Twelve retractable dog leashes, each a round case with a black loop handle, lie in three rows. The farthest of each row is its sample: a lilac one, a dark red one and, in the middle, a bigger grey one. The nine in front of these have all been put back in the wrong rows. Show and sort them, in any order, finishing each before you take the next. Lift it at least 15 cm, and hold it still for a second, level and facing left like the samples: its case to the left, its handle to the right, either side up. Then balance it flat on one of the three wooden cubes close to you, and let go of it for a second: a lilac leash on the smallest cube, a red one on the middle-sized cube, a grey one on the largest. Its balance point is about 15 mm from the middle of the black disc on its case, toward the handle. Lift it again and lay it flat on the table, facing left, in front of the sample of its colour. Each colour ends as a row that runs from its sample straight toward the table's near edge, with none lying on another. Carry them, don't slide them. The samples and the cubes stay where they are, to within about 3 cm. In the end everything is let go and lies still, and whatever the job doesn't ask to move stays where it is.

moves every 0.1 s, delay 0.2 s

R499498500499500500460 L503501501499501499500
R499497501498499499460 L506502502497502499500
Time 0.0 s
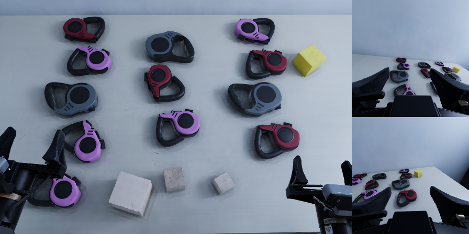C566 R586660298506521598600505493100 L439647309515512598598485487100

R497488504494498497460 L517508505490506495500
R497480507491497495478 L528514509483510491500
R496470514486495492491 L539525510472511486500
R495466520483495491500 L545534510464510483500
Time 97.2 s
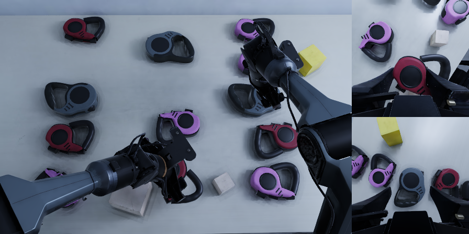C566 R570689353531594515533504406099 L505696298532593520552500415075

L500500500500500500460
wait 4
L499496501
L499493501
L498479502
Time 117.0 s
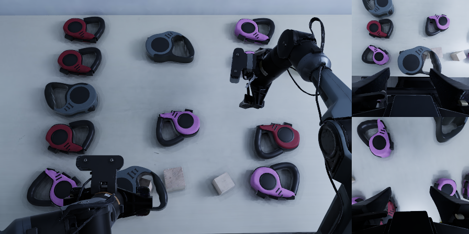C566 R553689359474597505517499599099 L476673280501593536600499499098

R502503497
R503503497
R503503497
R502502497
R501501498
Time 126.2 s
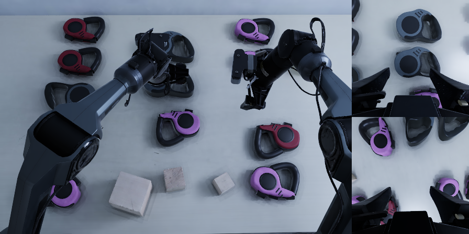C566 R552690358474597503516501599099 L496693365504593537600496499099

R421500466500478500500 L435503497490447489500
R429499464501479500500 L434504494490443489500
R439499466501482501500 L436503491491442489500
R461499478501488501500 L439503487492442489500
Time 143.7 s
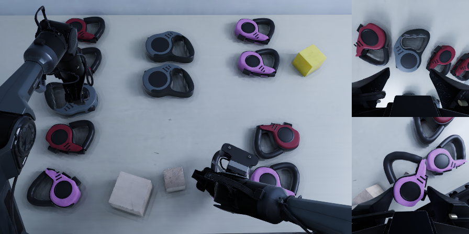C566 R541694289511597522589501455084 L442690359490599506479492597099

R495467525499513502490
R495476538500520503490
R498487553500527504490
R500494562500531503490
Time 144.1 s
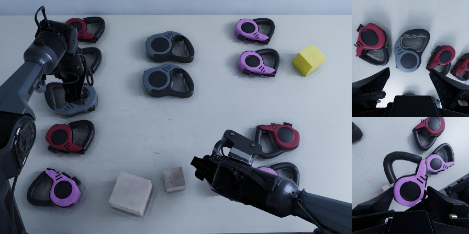C566 R539682293511597521585502448084 L442690359490599506479492597099

R508499568501533504490
R513501570501534504490
R523504571501534504490
R529505571501534504490
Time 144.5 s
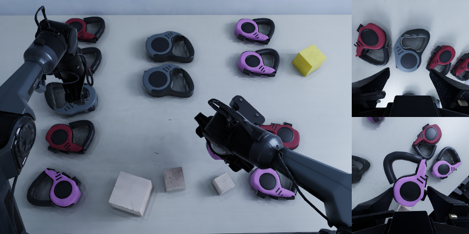C566 R539682312514597518564505423084 L442690359490599506479492597099

R538508569502534503490
R544510567502534503490
R549514560502532503490
R552516555501530503490
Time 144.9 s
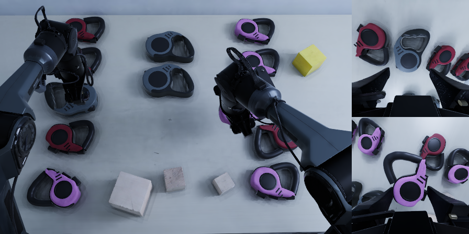C566 R548685334518598513531507405084 L442690359490599506479492597099

R543523540500523501490
R533529529499517500490
R518532515498510500490
R508531510498504499490
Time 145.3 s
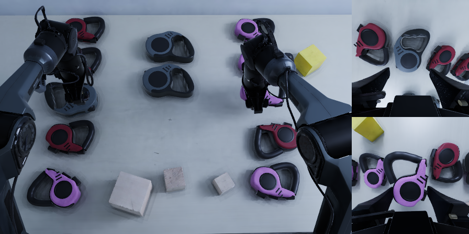C566 R563693350520598507500508400084 L442690359490599506479492597099

R502523508499502500490
R501517508
R501508508
R501502508502501500490
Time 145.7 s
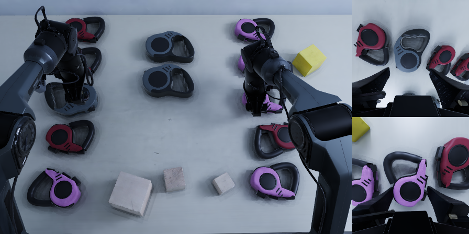C566 R566704351521598501495502400084 L442690359490599506479492597099

R502499507
R502497506
R502497505
R502498505
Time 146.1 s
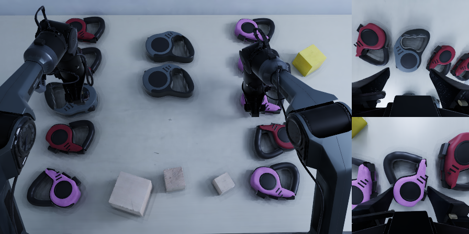C566 R565706351521598501495502400084 L442690359490599506479492597099

R502498505501500500516
R502498504501500500516
R502498502501500500513
R502499500
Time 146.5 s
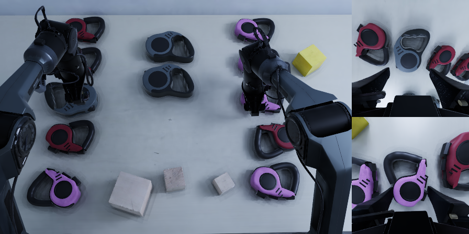C566 R565706352521598502495503400091 L442690359490599506479492597099

hold
hold
hold
hold
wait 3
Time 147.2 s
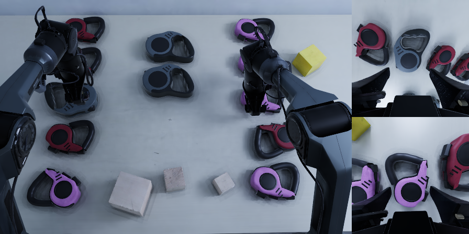C566 R566706353522598502494503400099 L442690359490599506479492597099

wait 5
R497495500 L499504500
R495491499502500501500 L498509500
R492474499505500502500 L497522499498501501500
R489460498507500503500 L495535498496501501500
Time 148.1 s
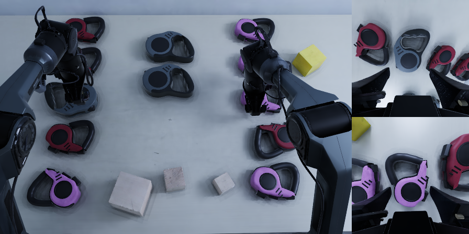C566 R566705353521598503494504400099 L442690359490599506479492597099

R492455494508499503500 L495542498495501501500
R495456488506498502500 L494542497495500501500
R510473472501496499500 L495534498497500501500
R523488460496494496500 L496526498498501501500
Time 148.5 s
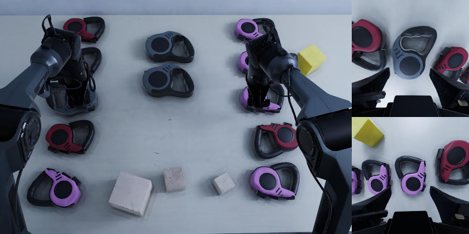C566 R565693353519597512494513401099 L441700359490599502479496598099

R534501446492492494500 L497517498
R540508441490491494500 L497510498
R536509447491491495500 L497506498
R529508454493492496500 L497504498
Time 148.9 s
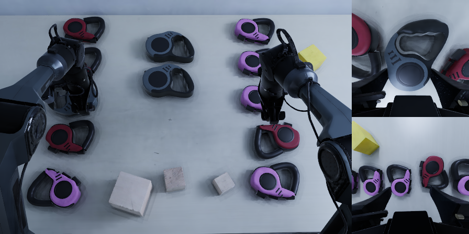C566 R572688338521597508500509400099 L441708359490599500479497598099

R517505471496494497500 L497503498
R510503484498495498500 L497503498
R504501495499497499500 L497503498499500500460
R502500499 L497503498499500500460
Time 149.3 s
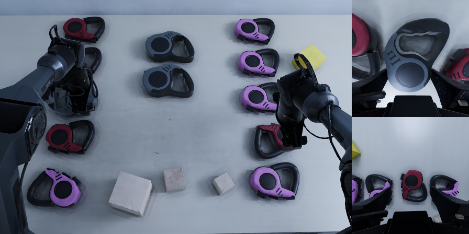C566 R581690324524597503507501400099 L441709359490599501479497598099

L497502499499500500460
L497502499499500500460
L498502499499500500460
L498502499
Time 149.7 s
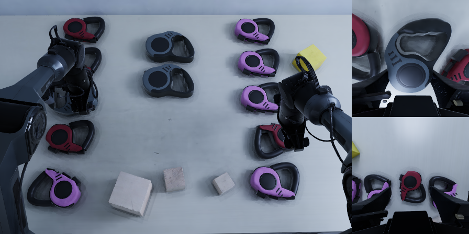C566 R582690323525597503508501400099 L440709359490599500479497598089

L498501499
L498502499
L498502499
L498501499
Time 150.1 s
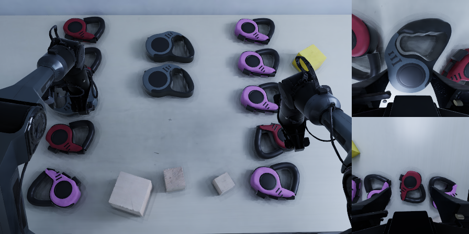C566 R582690323525597503509501400099 L440709359490599500479498598089

L498501499
L498501499
L498501499
L498498499
L499494499
L499480499502499500490
L500466499504499499490
L507454498505504499490
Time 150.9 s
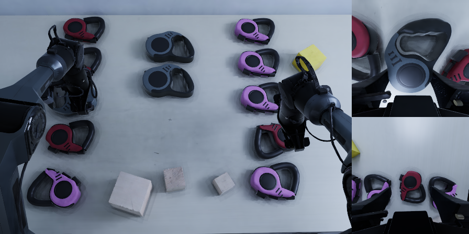C566 R582690323525597503509501400099 L440709358490599500479498598089

L513445498507509499490
L524448493506522499490
L533455487504533499490
L543461480502546499490
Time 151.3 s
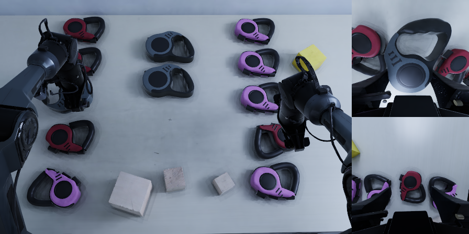C566 R582690323525597503509501400099 L439699357490599503484495599089

L547463476501552499490
L548464472502556499490
L547465470502557499490
L545466467503558499490
